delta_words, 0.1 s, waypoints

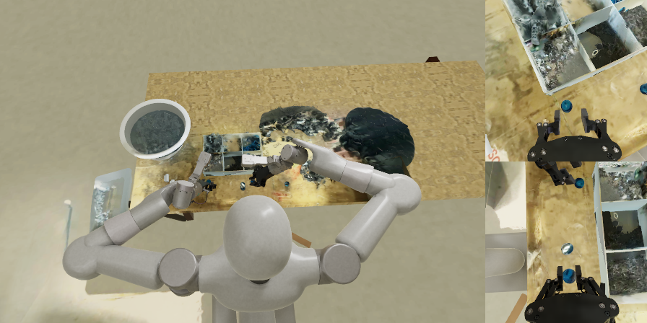R 34 1080 471, -56 83 -3, -6 0 100, 19. L -162 1109 476, 19 83 53, 94 0 -33, 33. Camera 1158, -1 89 46, 100 1 0

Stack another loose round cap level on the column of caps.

R left 5 near 1 ccw 1 close 13 L left 4 down 1 away 1 ccw 1
